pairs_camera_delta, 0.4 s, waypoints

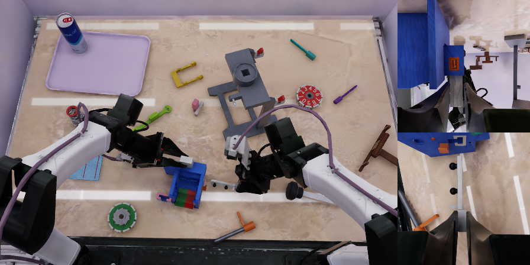R 104 136 869, -73 31 61, 21 -75 63, 10. L -45 72 854, 70 39 59, 21 -91 36, 16. Camera 907, -2 -37 -93

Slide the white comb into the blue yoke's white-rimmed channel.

R: position x=-8 y=-4 z=+2 rotation rx=+0.4 ry=+0.1 rz=+0.3 grip=-10 | L: rotation rx=+0.0 ry=+0.2 rz=+0.1 grip=-16
